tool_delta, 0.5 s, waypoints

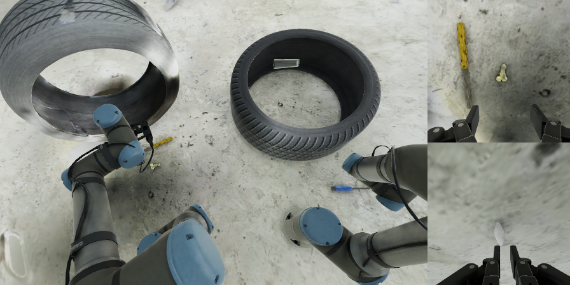R 709 931 303, 39 81 44, -72 -3 69, 16. L -388 823 312, -7 100 -3, 41 0 -91, 70. Camera 994, -8 92 39, 100 9 0

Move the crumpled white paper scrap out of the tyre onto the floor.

R536473513502502497484 L500500500500499501501
